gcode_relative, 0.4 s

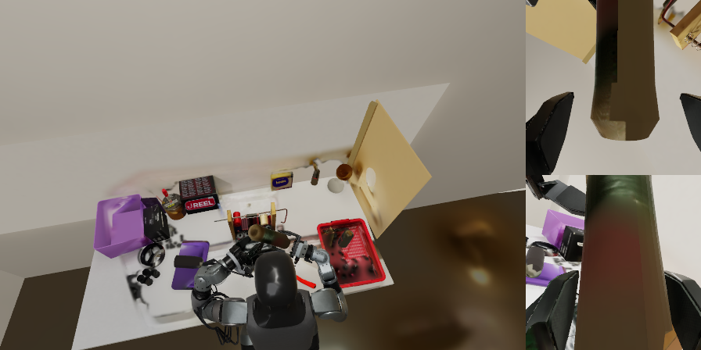R 242 -22 249, 42 90 12, 81 -43 39, 56. L 224 63 301, 63 -77 -9, 56 53 -64, 81. Camera -132 45 1238, 56 -3 -83, -8 -100 -2

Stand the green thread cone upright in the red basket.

T1 G91 G1 X0.0 Y0.0 Z0.0 A0.0 B0.0 C0.0 S14.7
T2 G91 G1 X-4.8 Y5.0 Z1.2 A0.0 B0.0 C0.0 S81.3
